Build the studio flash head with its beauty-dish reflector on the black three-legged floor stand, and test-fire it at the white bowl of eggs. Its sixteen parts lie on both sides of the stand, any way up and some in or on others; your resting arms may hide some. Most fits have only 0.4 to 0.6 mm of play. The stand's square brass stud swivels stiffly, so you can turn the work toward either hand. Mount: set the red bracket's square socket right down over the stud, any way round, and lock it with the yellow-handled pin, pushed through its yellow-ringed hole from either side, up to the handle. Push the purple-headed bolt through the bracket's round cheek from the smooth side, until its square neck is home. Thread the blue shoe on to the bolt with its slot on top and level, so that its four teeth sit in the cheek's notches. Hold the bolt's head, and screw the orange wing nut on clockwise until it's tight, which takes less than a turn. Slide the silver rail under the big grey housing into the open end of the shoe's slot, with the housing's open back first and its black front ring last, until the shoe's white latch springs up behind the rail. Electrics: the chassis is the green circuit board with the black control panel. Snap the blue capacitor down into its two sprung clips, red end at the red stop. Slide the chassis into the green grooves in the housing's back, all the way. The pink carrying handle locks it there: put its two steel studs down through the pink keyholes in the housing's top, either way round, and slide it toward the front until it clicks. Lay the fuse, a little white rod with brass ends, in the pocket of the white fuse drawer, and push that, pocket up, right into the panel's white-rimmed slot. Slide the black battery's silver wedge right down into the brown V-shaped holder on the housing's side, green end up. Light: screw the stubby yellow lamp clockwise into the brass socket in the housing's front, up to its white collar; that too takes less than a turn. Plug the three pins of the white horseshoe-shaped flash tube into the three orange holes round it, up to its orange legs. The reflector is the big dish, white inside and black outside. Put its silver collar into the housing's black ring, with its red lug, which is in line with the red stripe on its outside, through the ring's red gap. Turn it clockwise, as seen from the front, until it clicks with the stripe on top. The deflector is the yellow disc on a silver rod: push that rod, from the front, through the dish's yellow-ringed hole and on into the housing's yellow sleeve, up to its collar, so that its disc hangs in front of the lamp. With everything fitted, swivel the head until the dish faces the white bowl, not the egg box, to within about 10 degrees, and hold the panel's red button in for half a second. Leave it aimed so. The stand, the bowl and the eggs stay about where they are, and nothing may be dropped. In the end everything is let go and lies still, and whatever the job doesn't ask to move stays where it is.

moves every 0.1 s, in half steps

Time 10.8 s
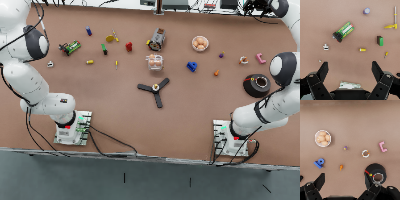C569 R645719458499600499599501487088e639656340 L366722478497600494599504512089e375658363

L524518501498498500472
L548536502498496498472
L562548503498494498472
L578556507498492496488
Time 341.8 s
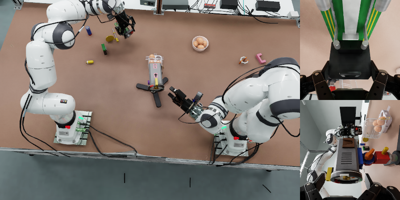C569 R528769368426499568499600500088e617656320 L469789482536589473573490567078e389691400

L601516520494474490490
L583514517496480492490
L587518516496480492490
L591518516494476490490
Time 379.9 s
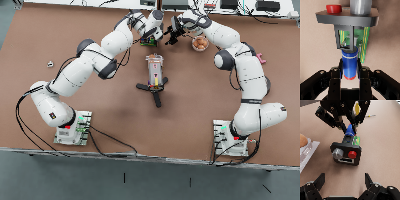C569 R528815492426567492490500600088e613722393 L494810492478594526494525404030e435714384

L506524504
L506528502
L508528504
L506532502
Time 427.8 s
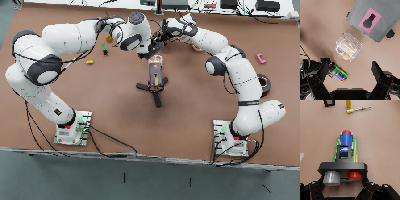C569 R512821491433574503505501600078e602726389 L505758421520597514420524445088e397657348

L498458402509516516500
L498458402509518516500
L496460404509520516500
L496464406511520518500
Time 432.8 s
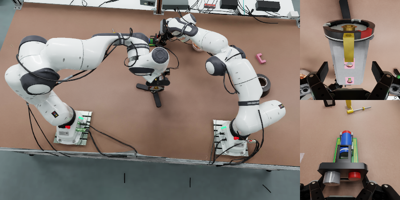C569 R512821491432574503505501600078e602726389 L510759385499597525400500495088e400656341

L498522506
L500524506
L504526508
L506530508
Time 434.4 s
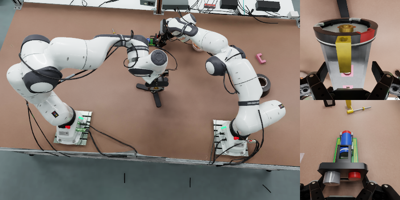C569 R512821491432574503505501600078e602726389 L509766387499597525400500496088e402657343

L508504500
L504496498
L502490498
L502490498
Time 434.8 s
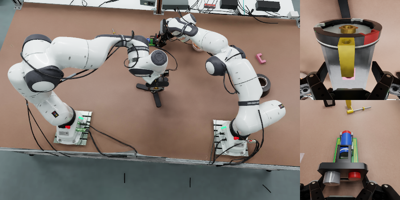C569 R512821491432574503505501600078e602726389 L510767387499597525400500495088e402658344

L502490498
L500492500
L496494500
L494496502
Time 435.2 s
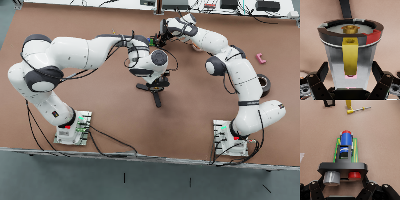C569 R512821491432574503505501600078e602726389 L511766387500597525400501495088e402658344

L494498500
L494498500
L494498498
L494498498
L494498500
L496496500
L496496500
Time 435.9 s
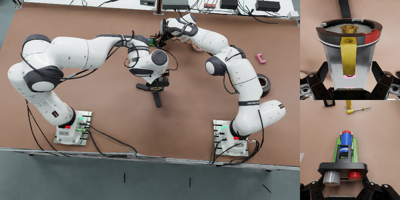C569 R512821491432574503505501600078e602726389 L510766387499597525400500495088e402658344

L498496500
hold
hold
hold
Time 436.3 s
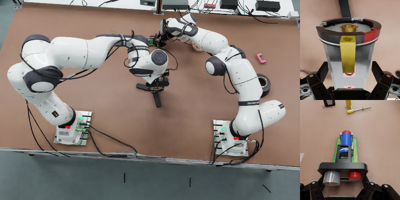C569 R512821491432574503505501600078e602726389 L510766387499597526400500495088e402657343

L500502498500500500460
L500502498500500500460
L500502500500500500460
L498502500500500502460
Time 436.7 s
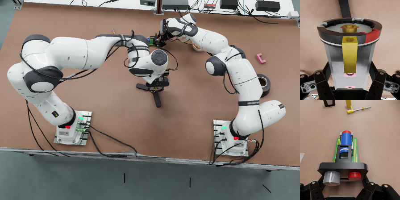C569 R512821491432574503505501600078e602726389 L510766387499597526400500495075e402657343

L498502500500500502460
L498502500500500500460
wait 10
L506498496500508498490
L514494493500514496490
L522492491500522494490
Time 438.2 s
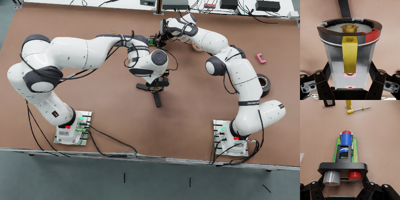C569 R512821491432574503505501600078e602726389 L510766387499597526400500497075e402657343

L527488487500528492490
L529488487500536492490
L529486487500544492490
L529486487500548490490
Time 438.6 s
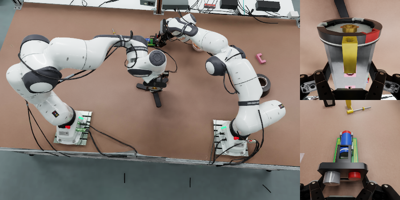C569 R512821491432574503505501600078e602726389 L511766387503596526401499512075e401657342

L529486487498550490490
L527486485498550490490
L525486483498548492490
L527486481498548490490
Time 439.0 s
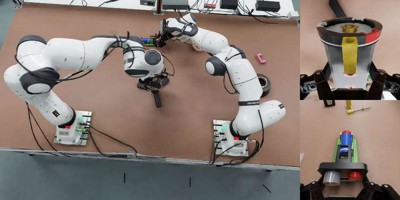C569 R512821491432574503505501600078e602726389 L511766388508596526406499534075e399656341

L527486481498548492490
L527486481496550492490
L527486481496550492490
L519498479494536494490
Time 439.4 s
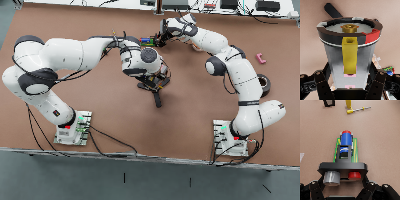C569 R512821491432574503505501600078e602726389 L511766388513596523415499553075e397656340

L511508480494522496490
L505518478494512498490
L499524478492508500490
L495530476492506500490
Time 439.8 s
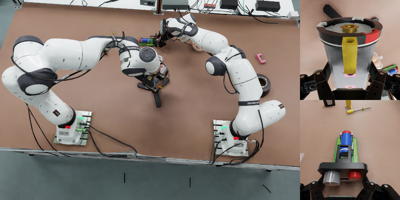C569 R512821491432574503505501600078e602726389 L511766388514596522418499557075e397655340

L495530476492506500490
L491536476490506502490
L489540476490504504490
L485546477490504504490
L481550477488504506490
L479554477488504506490
L479554477488504506490
L479554477488504506490
L479554477488504506490
L479554477488504506490
L479554477488504506490
L479554477488504506490
L479554477488504506490
L479554477488504506490
R500480500 L479554477488504506490
R500458500 L479554477488504506490
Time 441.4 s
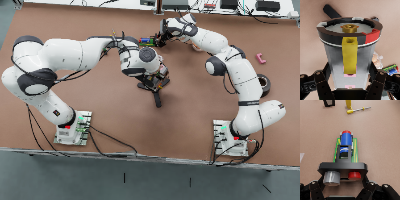C569 R512820492432574503505501600078e602726389 L511766388514596522418499557075e397655340

R504420498500492498490 L479554477488504506490
R508384496500486498490 L479554477488504506490
R525354485500472494490 L479554477488504506490
R547342476500464490490 L479554477488504506490
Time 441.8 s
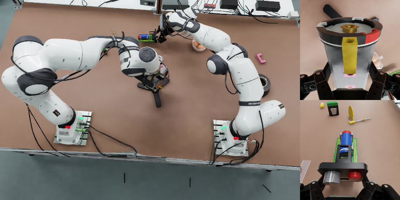C569 R510806492431573499498499600078e603720389 L511766388514596522418499557075e397655340

R579350465500456488490 L479554477488504506490
R600364458498454488490 L479554477488504506490
R610398451498454490490 L479554477488504506490
R610426447498458490490 L479552477488504506490
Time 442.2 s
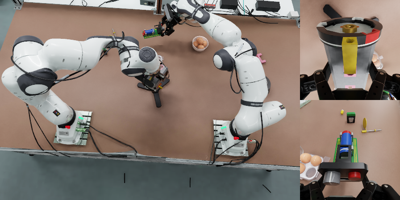C569 R521785488435575485476499597078e608710389 L511766388514596522418499557075e397655340

R604446446500462492490 L479554477488504506490
R578470453498472492490 L479554477488504506490
R576478441498472492490 L479554477488504506490
R581480429498470492490 L479554477488504506490
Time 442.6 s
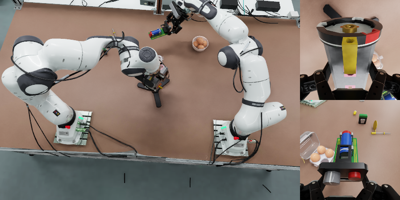C569 R530780484438575477463498593078e612706389 L511766388514596522418499557075e397655340

R593478418496464492490 L479554477488504506490
R581478429496472494490 L479554477488504506490
R581478421496472494490 L479554477488504506490
R580482411496470496490 L479554477488504506490
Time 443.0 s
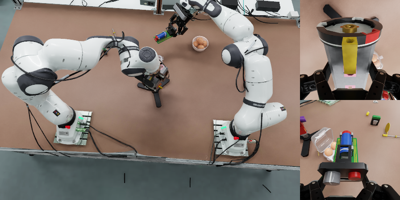C569 R538778477442575469450498587078e615701387 L511766388514596522418499557075e397655340

R584486392494464496490 L479552477488504506490
R568486407494472496490 L479554477488504506490
R558488400494472496490 L479552477488504506490
R550490390494470498490 L479552477488504506490
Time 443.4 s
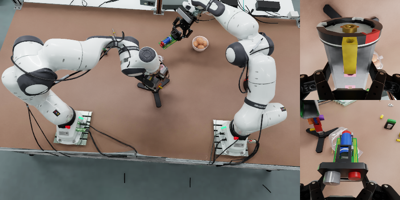C569 R545777468447575460439498579078e618695385 L511766388514596522418499557075e397655340

R547492376494466498490 L479554477488504506490
R537492368494464498490 L479554477488504506490
R527492365494466500490 L479552477488504506490
R523490387494472498490 L479554477488504506490
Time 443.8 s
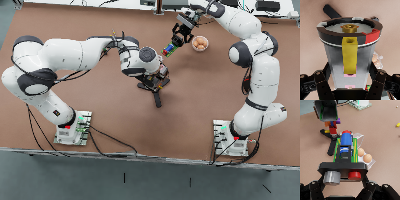C569 R545778454452573451427498569078e618689382 L511766388514596522418499557075e397655340

R516490393494476498490 L479552477488504506490
R512492401494478498490 L479552477488504506490
R515492419496482496490 L479552477488504506490
R513494423496484496490 L479554477488504506490
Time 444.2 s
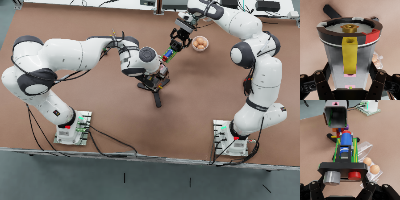C569 R542777445454571446422497562078e618686379 L511766388514596522418499557075e397655340

R513494429498486494490 L479554477488504506490
R515494437498486494490 L479552477488504506490
R516494441500490494490 L479552477488504506490
R516494447500492494490 L479552477488504506490
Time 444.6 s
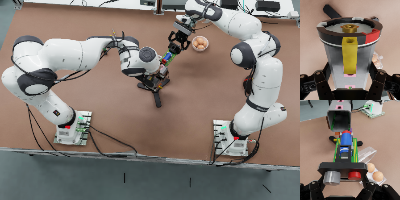C569 R540777440456570443419497559078e617684378 L511766388514596522418499557075e397655340

R518494451500494494490 L479552477488504506490
R520494457500496494490 L479554477488504506490
R518494459502496494490 L479552477488504506490
R516494459502496494490 L479552477488504506490
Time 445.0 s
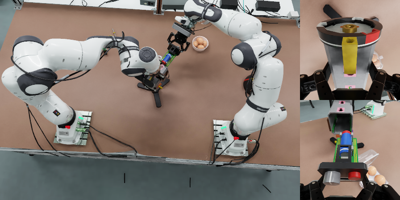C569 R539777437457570443419498558078e617683377 L511766388514596522418499557075e397655340

R514496457502496494490 L479552477488504506490
R516496459500498494490 L479552477488504506490
R521496465500498494490 L479552477488504506490
R523494469500498494490 L479552477488504506490
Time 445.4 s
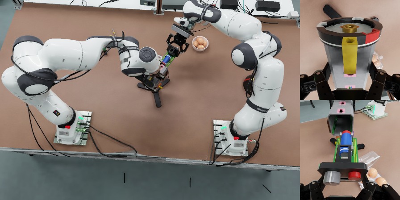C569 R538777435458570442418498558078e617682376 L511766388514596522418499557075e397655340

R525494473 L479552477488504506490
R523494475 L479552477488504506490
R523494475 L479552477488504506490
R523496475 L479552477488504506490
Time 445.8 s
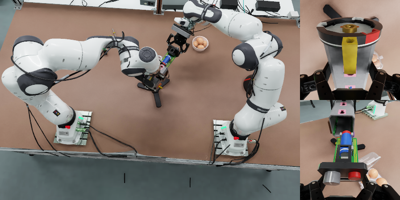C569 R538776434458570443418498557078e617681375 L511766388514596522418499557075e397655340

R521500479 L479552477488504506490
R515504485 L479552477488504506490
R510506494 L479552477488504506490
R504506500 L479552477488504506490
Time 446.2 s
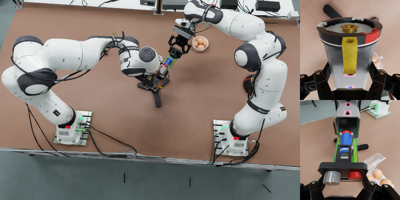C569 R541776431460571442418500557078e618678373 L511766388514596522418499557075e397655340

R500504504 L479552477488504506490
R496502504 L479552477488504506490
R494500504 L479552477488504506490
R494500504 L479552477488504506490
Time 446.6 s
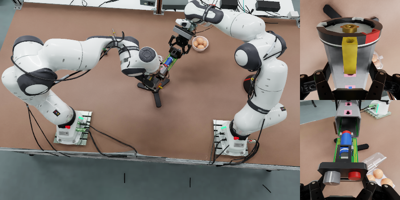C569 R541776431460571442418500557078e618678373 L511766388514596522418499557075e397655340

R496502504 L479552477488504506490
R496502506 L479552477488504506490
R498502506 L479552477488504506490
R498502506 L479552477488504506490
R496502506 L479552477488504506490
R496502506 L479552477488504506490
R496502504 L479552477488504506490
R496502504 L479552477488504506490
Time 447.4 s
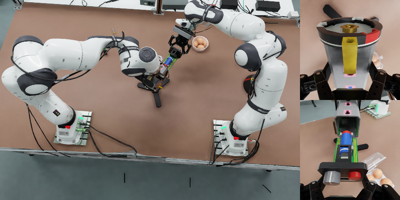C569 R541776431460571442418500557078e618679373 L511766388514596522418499557075e397655340

L479552477488504506490
L479552477488504506490
L479552477488504506490
L479552477488504506490
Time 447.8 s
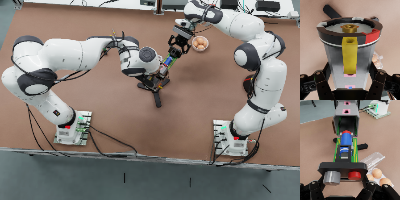C569 R540777432460571442418499557078e618679373 L511766388514596522418499557075e397655340

R502496498 L479552477488504506490
R502496496 L479552477488504506490
R500494494 L479552477488504506490
R498492490 L479552477488502506490
R496492488 L479552477488502506490
R493494486 L479552477488502506490
R493494484 L479552477488502506490
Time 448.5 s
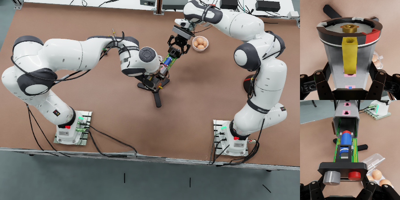C569 R539777431460571442417499556078e618679373 L511766388514596522418499557075e397655340

R495494482 L479552477488502506490
R495496482 L479552477488502506490
R495496480 L479552477488502506490
R495496478 L479552477488502506490
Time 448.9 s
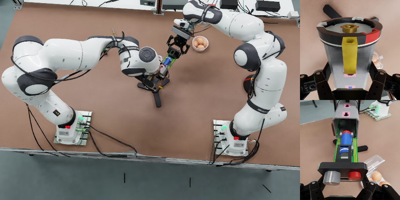C569 R538776430460571442417499556078e617679373 L511766388514596522418499557075e397655340

R495498478 L479552477488502506490
R495498476 L479552477488502506490
R495500474 L479552477488502506490
R497500476 L479552477488502506490
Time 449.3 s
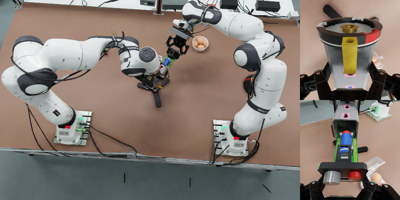C569 R537776429460570441417499555078e617679373 L511766388514596522418499557075e397655340

R497500476 L479552477488502506490
R499498480 L479552477488504506490
R499498480 L479552477488504506490
R499498480 L479552477488504506490
R499498480 L479552477488504506490
R499498480 L479552477488504506490
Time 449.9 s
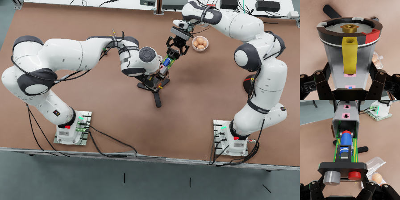C569 R537776429460571442417499556078e617678372 L511766388514596522418499557075e397655340

R497498482 L479552477488504506490
R497500482 L481552477488504506490
R495502484 L481552477488504506490
R495504486 L481552477488504506490
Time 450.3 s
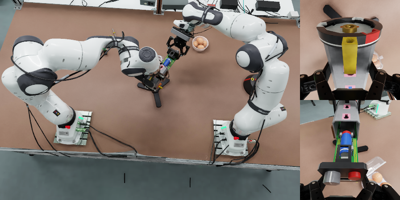C569 R538775428460572443418499557078e618676370 L511766388514596522418499557075e397655340

R494506488 L481552477488504506490
R496504494 L481552477488504506490
L479552477488502506490
R506502508 L479552477488502506490
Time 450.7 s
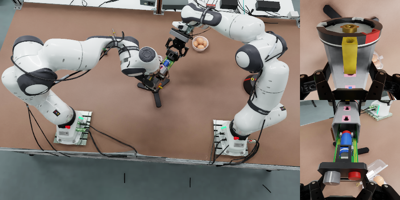C569 R536776426460571442418500557078e617676370 L511766388514596522418499557075e397655340

R506502508 L481552477488502506490
R506500508 L481552477488502506490
R504500506 L481552477488502506490
L481552477488502506490
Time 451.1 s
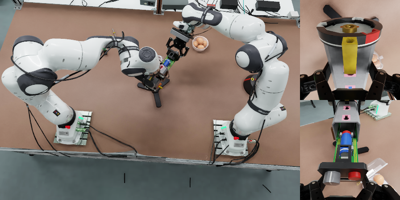C569 R537776426460571443418500558078e617676370 L511766388514596522418499557075e397655340

L481552477488502506490
L481552477488502506490
R496500498 L481552477488502506490
R494500492 L481552477488502506490
R489498486 L481552477488502506490
R487498483 L481552477488502506490
R483498479 L481552477488502506490
R481500475 L481552477488502506490
R483498479 L481552477488502506490
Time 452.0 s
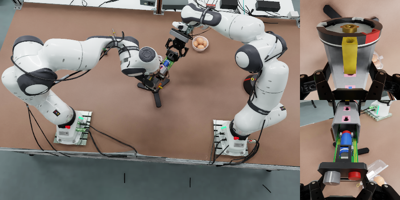C569 R536776425460571442418500557078e617676370 L511766388514596522418499557075e397655340

R483498479500498502490 L481552477488502506490
R483498479 L481552477488502506490
R483498475 L481552477488502506490
R483498473 L481552477488502506490
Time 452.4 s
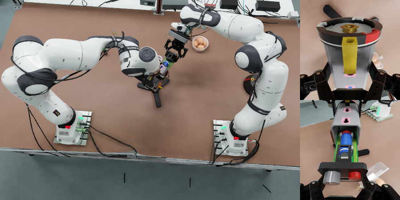C569 R534776423460571441417500556078e616676370 L511766388514596522418499557075e397655340

R485498475 L481552477488502506490
R487498475502502500490 L481552477488502506490
R487496473504504500490 L481552477488502506490
R483498469 L481552477488502506490
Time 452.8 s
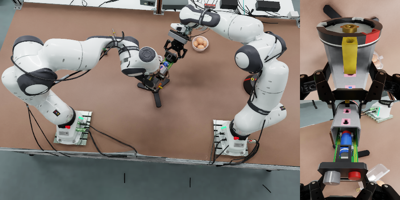C569 R533776422460570441417500556078e616676369 L511766388514596522418499557075e397655340

R481498467502502500490 L481552477488502506490
R479498469502500500490 L481552477488502506490
R481498471 L481552477488502506490
R485498477 L481552477488504506490
